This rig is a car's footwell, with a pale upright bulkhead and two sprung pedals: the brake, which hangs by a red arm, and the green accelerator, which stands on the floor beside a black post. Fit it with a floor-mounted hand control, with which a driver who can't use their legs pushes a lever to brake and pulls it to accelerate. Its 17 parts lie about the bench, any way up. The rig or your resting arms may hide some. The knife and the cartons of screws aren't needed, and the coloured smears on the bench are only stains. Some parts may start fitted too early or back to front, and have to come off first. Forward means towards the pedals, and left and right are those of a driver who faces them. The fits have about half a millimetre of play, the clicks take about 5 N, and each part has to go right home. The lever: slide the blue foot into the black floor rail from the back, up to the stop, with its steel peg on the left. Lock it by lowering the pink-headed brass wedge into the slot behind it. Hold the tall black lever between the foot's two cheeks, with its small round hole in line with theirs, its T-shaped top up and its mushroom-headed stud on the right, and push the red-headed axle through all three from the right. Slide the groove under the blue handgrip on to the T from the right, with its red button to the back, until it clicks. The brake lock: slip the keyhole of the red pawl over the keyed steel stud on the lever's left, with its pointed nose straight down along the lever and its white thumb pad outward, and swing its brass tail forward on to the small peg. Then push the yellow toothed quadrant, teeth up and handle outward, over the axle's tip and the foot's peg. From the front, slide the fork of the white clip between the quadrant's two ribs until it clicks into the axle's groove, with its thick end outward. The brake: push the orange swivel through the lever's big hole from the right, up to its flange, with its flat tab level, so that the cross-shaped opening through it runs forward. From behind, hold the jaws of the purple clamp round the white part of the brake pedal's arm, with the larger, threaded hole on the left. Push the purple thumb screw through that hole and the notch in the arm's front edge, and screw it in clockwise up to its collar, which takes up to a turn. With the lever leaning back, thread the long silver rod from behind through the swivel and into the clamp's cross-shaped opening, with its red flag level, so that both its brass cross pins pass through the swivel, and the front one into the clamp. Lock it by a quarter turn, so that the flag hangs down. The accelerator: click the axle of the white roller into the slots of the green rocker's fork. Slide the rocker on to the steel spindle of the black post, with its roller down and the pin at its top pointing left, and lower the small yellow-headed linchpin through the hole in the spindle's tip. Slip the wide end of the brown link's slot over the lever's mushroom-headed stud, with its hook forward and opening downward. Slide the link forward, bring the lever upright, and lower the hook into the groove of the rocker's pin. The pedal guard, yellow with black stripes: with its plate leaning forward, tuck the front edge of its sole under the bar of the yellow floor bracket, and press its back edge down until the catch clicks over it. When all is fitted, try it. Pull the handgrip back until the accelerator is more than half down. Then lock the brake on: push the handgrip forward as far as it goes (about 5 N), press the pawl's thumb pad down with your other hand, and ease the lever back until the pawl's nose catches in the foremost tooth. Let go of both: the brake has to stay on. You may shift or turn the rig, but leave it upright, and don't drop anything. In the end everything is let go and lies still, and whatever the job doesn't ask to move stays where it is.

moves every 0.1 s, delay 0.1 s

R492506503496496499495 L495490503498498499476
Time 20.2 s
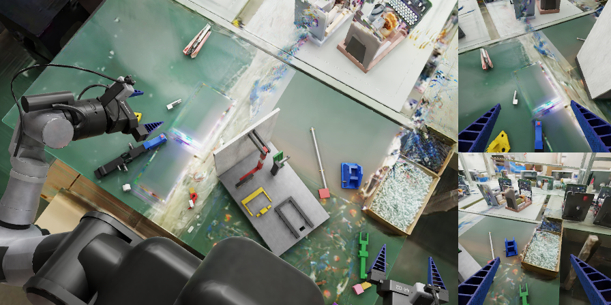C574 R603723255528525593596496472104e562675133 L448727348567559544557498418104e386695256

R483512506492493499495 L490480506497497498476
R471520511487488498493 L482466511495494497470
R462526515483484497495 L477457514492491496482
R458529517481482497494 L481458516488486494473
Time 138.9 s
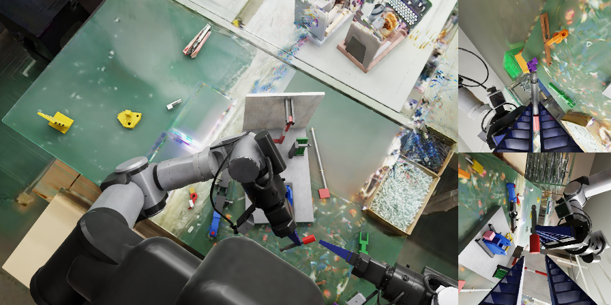C574 R553733261414527544469405498032e582698171 L542738258544562435499573568010e447710290

R491503504
R495501502
R496500502
R495501503
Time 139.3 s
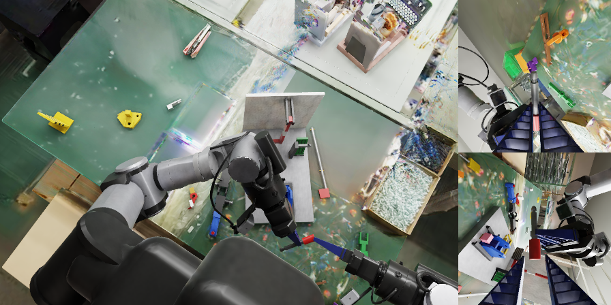C574 R551734262414527544469405498032e581699172 L542738258544562435499573568010e447710290

R494502503
R496501501
R497501501
R496501502
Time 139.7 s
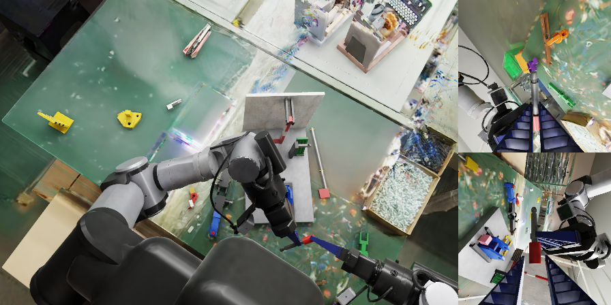C574 R549735263414527544469405498032e580700172 L542738258544562435499573568010e447710290

R497501502500501501468
R499500501500501501468
R500500500500500500482
R501500500500500500484
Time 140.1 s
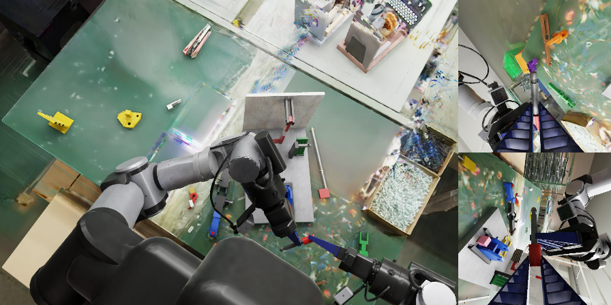C574 R548735263414526544470405498017e580700172 L542738258544562435499573568010e447710290

R501500500500500500484
R500500500500500500484
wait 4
L500499500
hold
L500499499500500500514
L500499499500500500513
L500500500500500500510
hold
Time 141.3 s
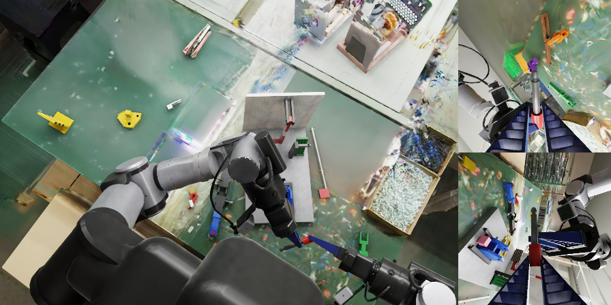C574 R548735263414526544470405498017e580700172 L543737258544562435499573568021e447710290

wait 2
L498498502
L497496503
L495495506
L494495508
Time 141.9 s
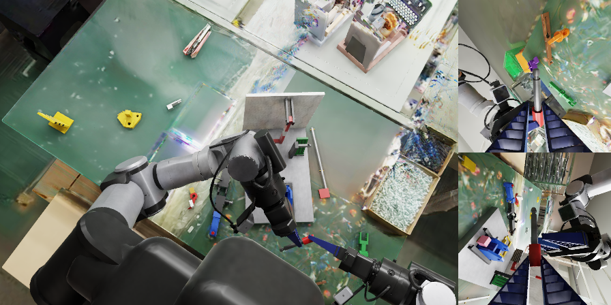C574 R548735263414526544470405498017e580700172 L542736259544561435499573568022e446709291

L493493510
L491490511
L491489513
L491490513
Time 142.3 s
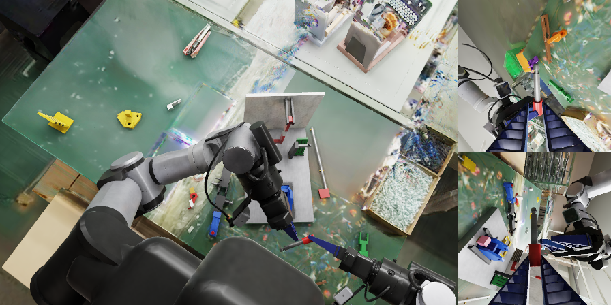C574 R548735263414526544470405498017e580700171 L539732263544561434499573568022e445708293

R508500495498503502490 L489497510503505499509
R515501490495506504490 L488504507506511498509
R523503485492508506490 L483510509510517497511
R527503482491510507490 L478512510512522495507
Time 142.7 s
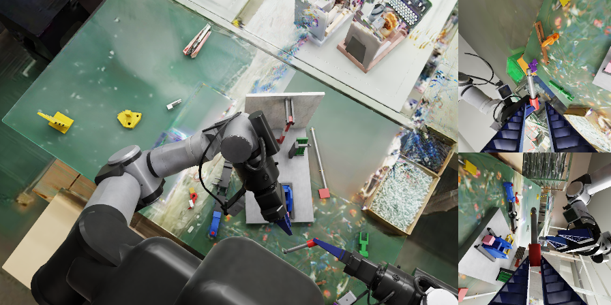C574 R553735260416525548475403506017e579699168 L534732267537565434514567573033e445704297

R526504483492510506490 L476513512513524495511
R521503485493508505490 L476514512513524496508e501479520
R516502489494506504490 L476513512513525496508e499477520
R514502491496505503490 L475514513514525495500
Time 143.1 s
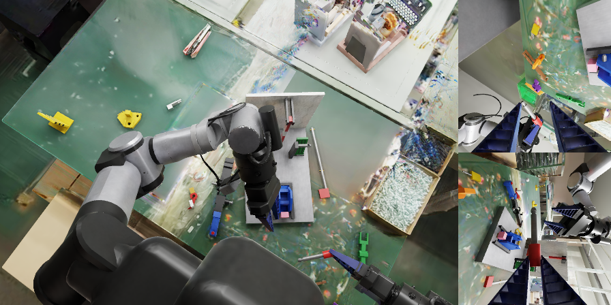C574 R562737253420524556484403519017e579696163 L524737272519575437547550573045e446698303

R511501493497504503490 L475513512514525495500
R509501494497503502490 L475514512514524495500
R505500497 L476513511513525495500e494479515
R502499499 L475513511513525495500e492476516
